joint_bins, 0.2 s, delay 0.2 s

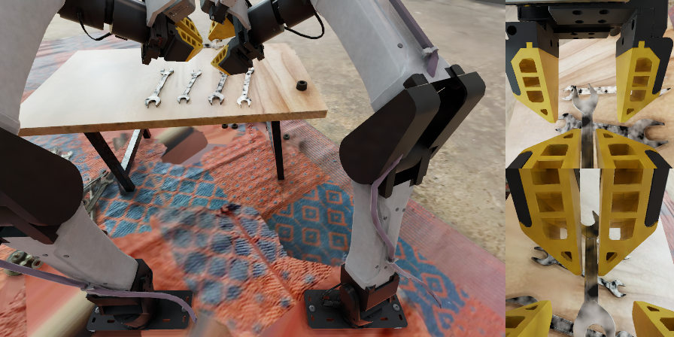R joints 22 113 137 -70 -46 -73, 372 64 384, 17 85 -49, 85 13 52, 52. L joints 1 93 115 -72 53 79, 356 97 401, 42 -79 -46, -84 -14 -53, 8. Camera -88 -3 554, 66 -1 -75, -1 -100 1

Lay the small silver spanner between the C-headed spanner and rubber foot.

128 129 129 127 128 128 143 128 128 127 128 128 128 0
